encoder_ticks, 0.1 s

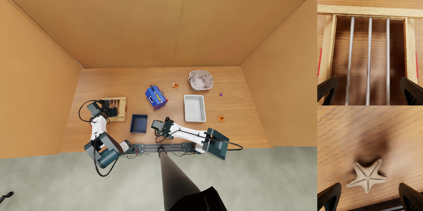R joints 65 91 51 -51 0 85, 108 -22 44, 0 0 -100, -36 -93 0, 76. L joints 36 82 44 -23 19 30, 293 398 81, 55 1 -83, 3 -100 1, 77. Camera 19 35 896, 35 -1 -94, -2 -100 0
2789,3078,2633,1468,2044,3017,76,2457,2977,2544,1789,2260,2385,77

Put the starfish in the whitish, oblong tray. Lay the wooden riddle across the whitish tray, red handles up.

2789,3079,2633,1468,2043,3017,76,2457,2977,2544,1789,2260,2385,77
